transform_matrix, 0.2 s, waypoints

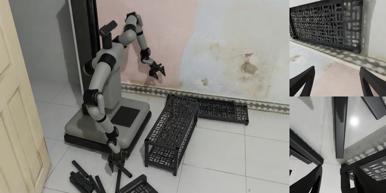R 189 -402 106, 8 -29 -95, 96 29 -1, 45. L 202 459 284, 58 3 -81, -81 -3 -58, 66. Camera 732 -1462 1451, -27 78 -56, 94 33 0
right matrix: -0.278 0.957 0.077 0.189 0.912 0.288 -0.291 -0.402 -0.301 -0.011 -0.954 0.106; gripper: 0.045
left matrix: 0.036 -0.812 0.582 0.202 -0.999 -0.026 0.025 0.459 -0.005 -0.583 -0.813 0.284; gripper: 0.066

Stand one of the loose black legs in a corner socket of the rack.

right matrix: -0.278 0.958 0.076 0.191 0.913 0.288 -0.288 -0.404 -0.298 -0.011 -0.955 0.097; gripper: 0.046
left matrix: 0.036 -0.813 0.581 0.203 -0.999 -0.026 0.025 0.459 -0.005 -0.581 -0.814 0.284
